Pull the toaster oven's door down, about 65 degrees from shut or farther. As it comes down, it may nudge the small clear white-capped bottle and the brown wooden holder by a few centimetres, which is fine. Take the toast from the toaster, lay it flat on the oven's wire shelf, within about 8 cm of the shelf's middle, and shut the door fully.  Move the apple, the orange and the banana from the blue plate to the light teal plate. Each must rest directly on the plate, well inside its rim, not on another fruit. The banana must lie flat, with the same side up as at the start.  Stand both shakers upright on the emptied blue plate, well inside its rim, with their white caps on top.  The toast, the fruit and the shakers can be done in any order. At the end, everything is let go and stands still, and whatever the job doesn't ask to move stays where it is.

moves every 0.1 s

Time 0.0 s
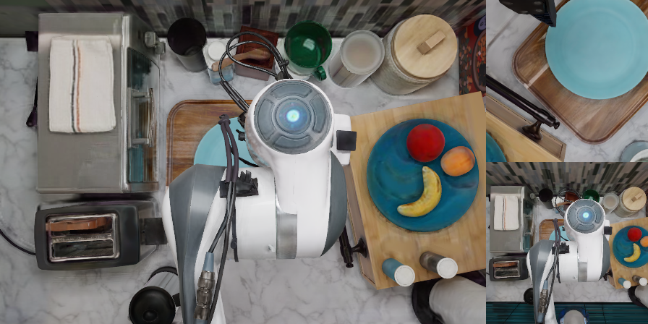C587 R514687263503600498567497426088e514604144

R486505502500495500460
R472509504500490500460
R464512505500488501460
R468511505500488501460
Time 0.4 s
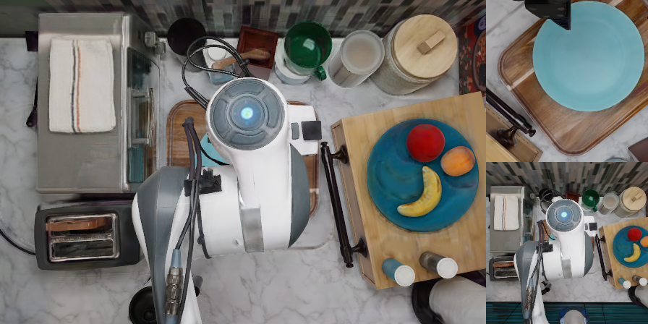C587 R503690264503600498577497437059e512604146

R471510505500488501463
R467511505501488501474
R467511506501488501484
R469510505500488501494
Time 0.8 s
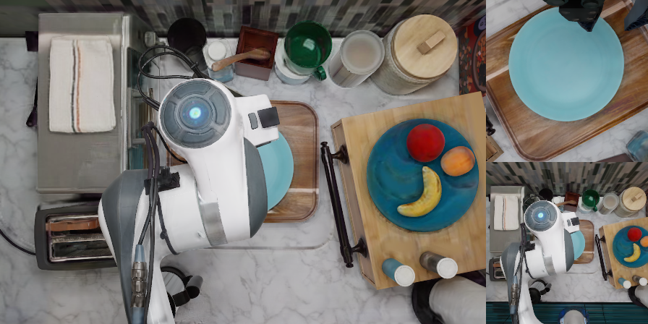C587 R491694266502600499587498450028e510605149

R468511505500488501500
R467510506500488501500
R467510505500488501500
R468510505500488501500
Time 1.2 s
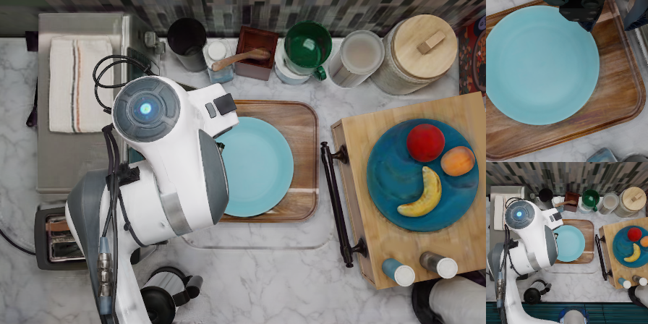C587 R476699268501600499595499469027e507607154

R468510506500489500500
R468511506500488500500
R482505505500493500500
R486504504501495501500
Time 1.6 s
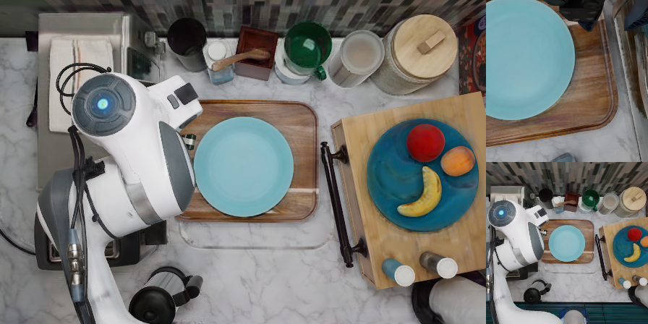C587 R465703269501600499598499482027e505609159

R485504503501493500500
R477507502500492500500
R487505503500496500500
R494502504500497500500
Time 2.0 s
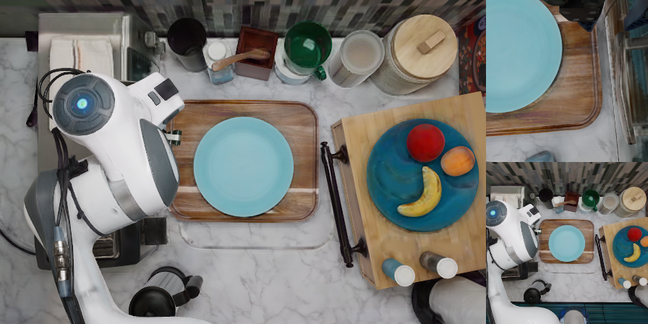C587 R459705270500600500600500491027e503611161

R493501502500496500500
R488503501500496500500
R491503502
R494502502500497500500
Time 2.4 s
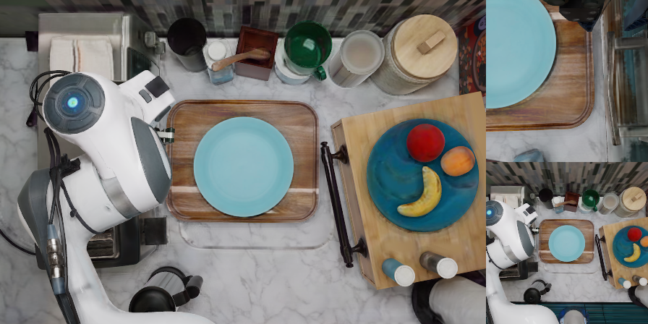C587 R456706271500600499600500495027e502611163

R493501502500497500500
R493502502500497500500
R494502502
R497501501
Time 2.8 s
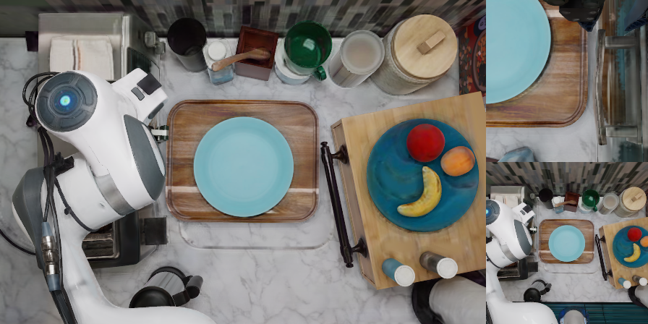C587 R453707271500600499600500499027e502612164

hold
hold
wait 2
R500511508
R501523515
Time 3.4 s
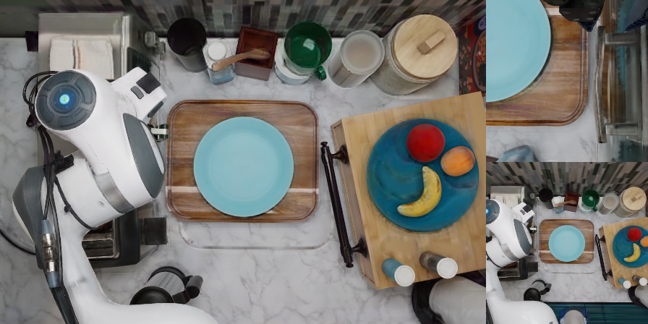C587 R453708272500600499600500499027e501613165

R501533519
R502532516501499500500
R501523507
R500520502
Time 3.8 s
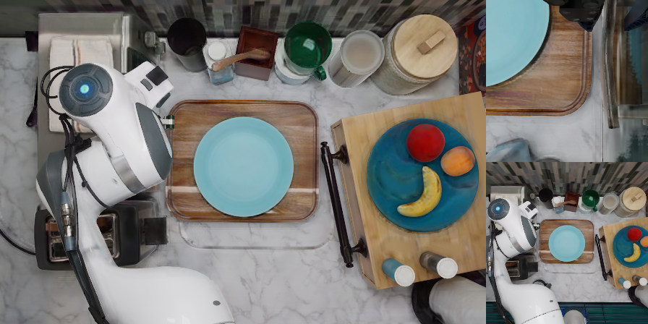C587 R453722278500600500600500499027e501617172

R505516500500501503500
R509513501500501505500
R520509500500502510500
R525507499501504514500
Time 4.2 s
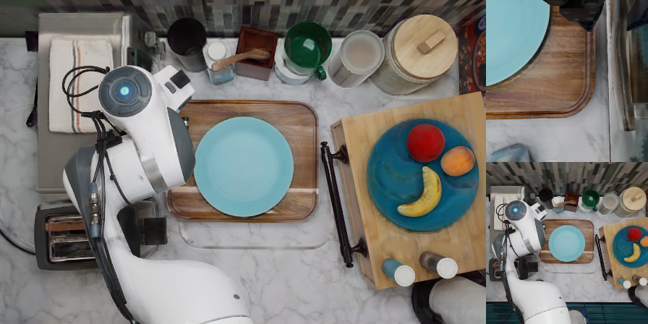C587 R459727278490600500599510496028e504617172

R530510498502504516500
R529514498502504516500
R524518498501504517500
R523518499502504517500
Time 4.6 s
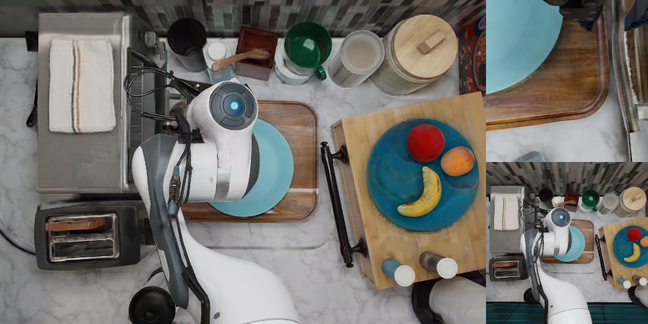C587 R471733278468595503594533490028e512615170

R522520500503505517500
R519523500503505516500
R509514501502502510500
R504510502502501507500
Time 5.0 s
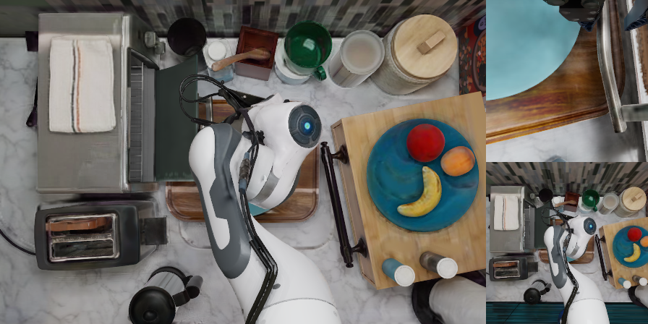C587 R479741277451587507586549486028e519616172

R502508502502502508500
R506514501502502510500
R509516500502501508500
R504511501502500507500
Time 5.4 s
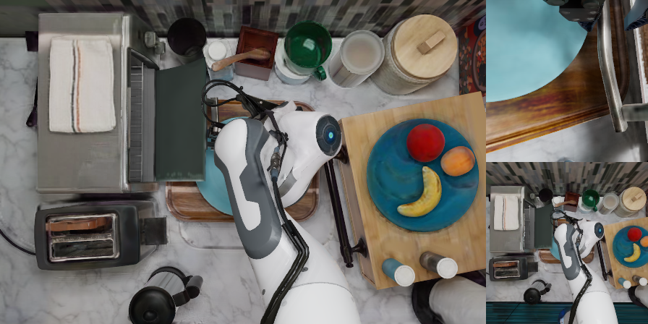C587 R482747277442581510579559485028e523619175

R501507501502500506500
R502507501501500505500
R500504501501500503500
R500502501501500503500
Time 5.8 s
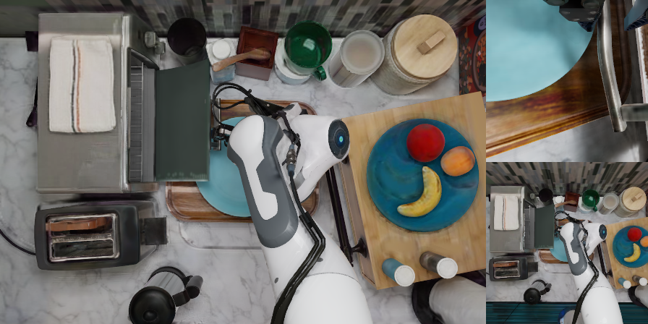C587 R483750277438577511576563486028e526621177

R500504501501500504500
R501506501501500504500
R503507502501500504500
R501504501501500503500
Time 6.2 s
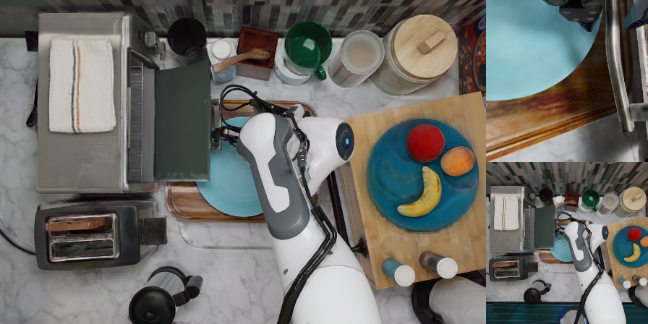C587 R483752278434575512573567487028e528623178

hold
hold
hold
hold
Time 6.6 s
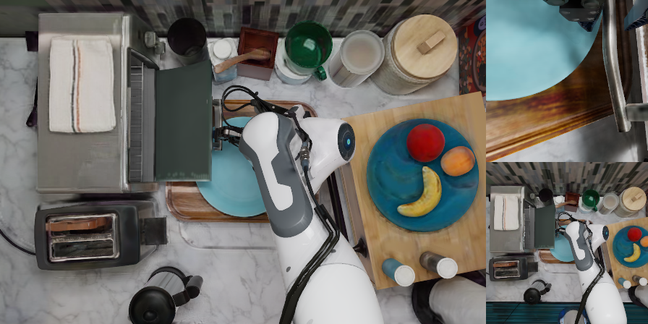C587 R483752278433573512572568487028e528623179

hold
R501503500500500501500
R502505500500500503500
R503508500501500504500
R502506501501500504500
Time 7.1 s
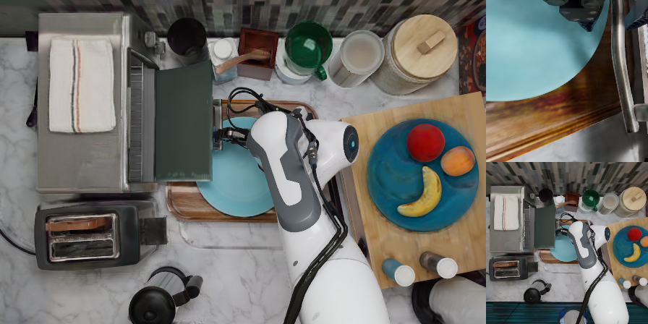C587 R484754278431571513570571487028e530625180

R501506501500500503500
R500505501500500503500
R500507501501500504500
R501507501501500504500
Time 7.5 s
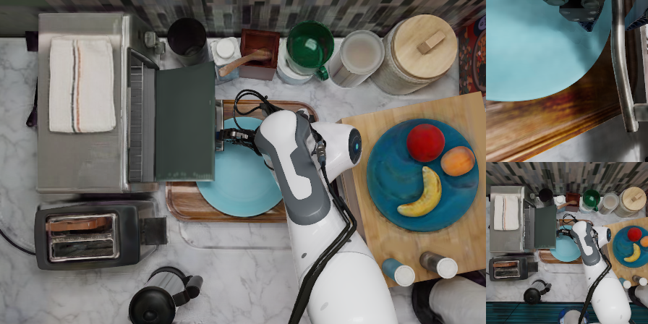C587 R485757278428568513566574487028e532627182

R501506501
R501506501500500502500
R500506500501500502500
R500507500501500503500
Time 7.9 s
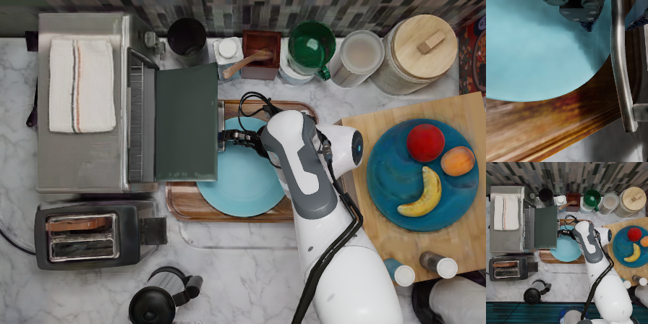C587 R485760278426565514564576488028e534629183

R503504500
R505502500
R507501500
R505502498
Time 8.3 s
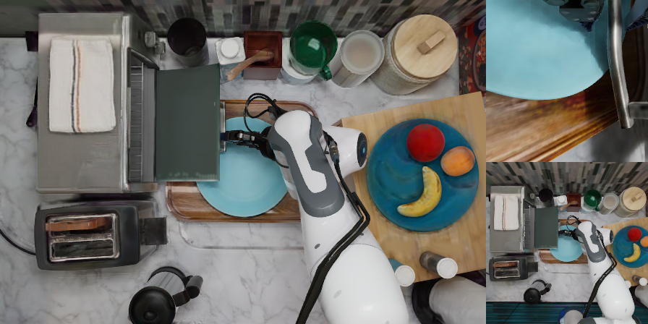C587 R487761278425564515563577488028e536630184

R502502499
hold
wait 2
R512491497
R524480495
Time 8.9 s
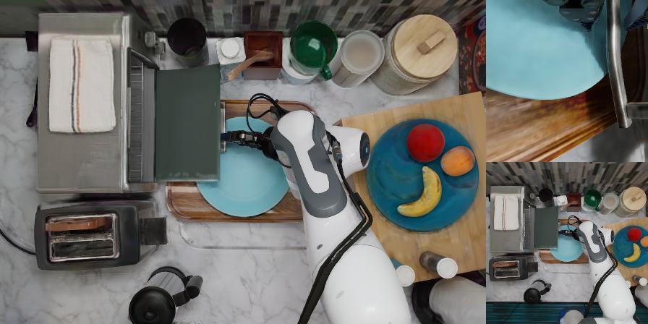C587 R490759277425564514563576488028e536629182

R535465491500498499500
R532459486501495499500
R510456481503491496500
R492454476504488494500
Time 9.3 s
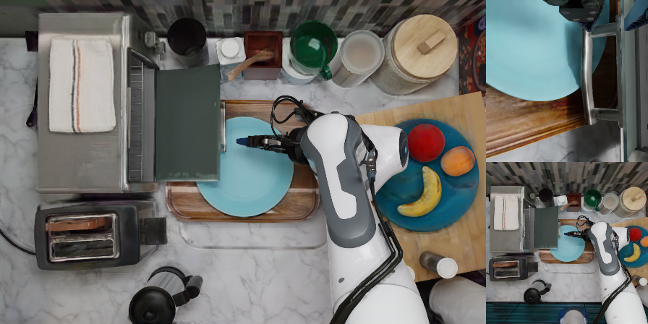C587 R500741272426566509567575498028e535620173

R476456474505485492522
R474459475505485492522
R473468476505485493520
R473472477506484493510
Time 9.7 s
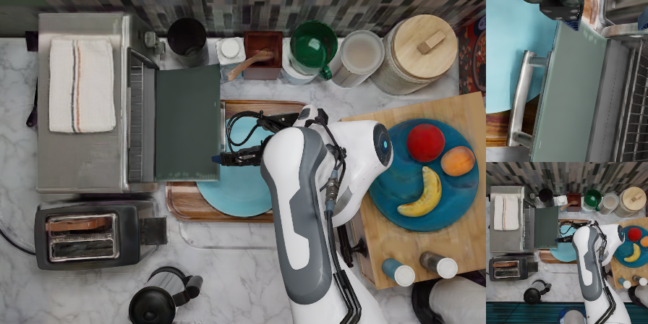C587 R488725262433574499572566521050e524611161

R471474479506484493500
R471476481506485493500
R474480482506485493500
R476484483505486493500
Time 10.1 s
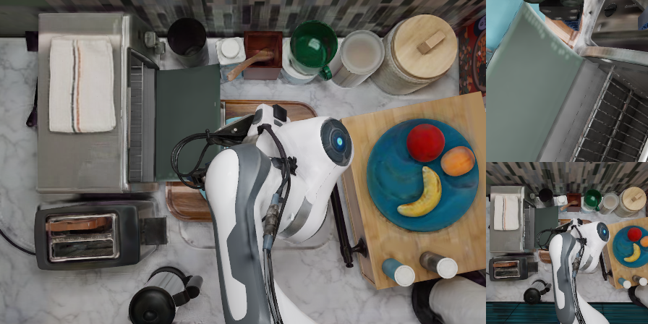C587 R476715254442581492571555544050e517606152

R476485485505486494500
R475486485505486494500
R475486486505486493500
R474487486506486493500
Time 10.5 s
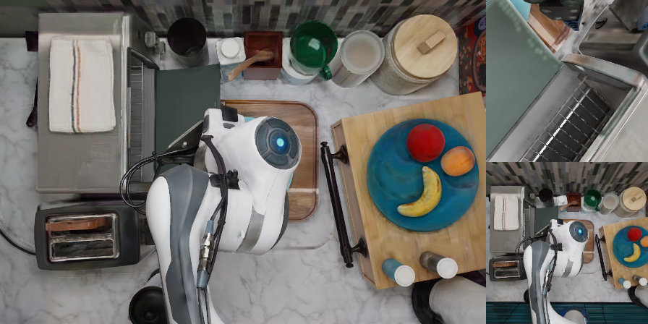C587 R465709248453587487564544563050e512605146

R474488486506486493500
R474489486506485493500
R473490487506485493500
R473490487505485493500
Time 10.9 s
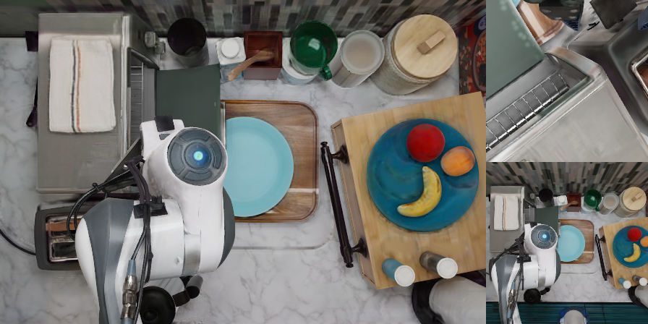C587 R453704243465593486551532580050e507604142

R474492486506485492500
R473491487506485492500
R472492487506485492500
R473492488506485493500
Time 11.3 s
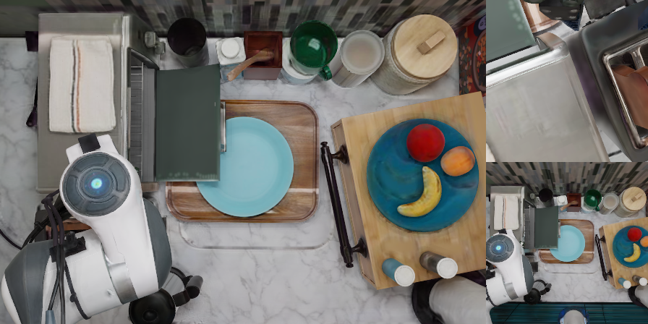C587 R440701237479597488533519592050e504604140

R473492489506485493500
R473492489506484493500
R475492489505486493500
R480493491504489494500
